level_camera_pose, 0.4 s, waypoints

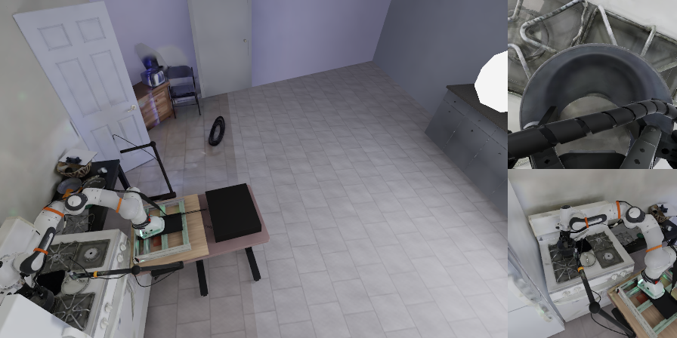R -1291 1657 570, 10 98 -15, -87 1 -50, 83. Camera 1767, 0 70 71, 100 0 0
R177914393510598485413501450083

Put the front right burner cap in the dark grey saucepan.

R177923391510598482413500450065
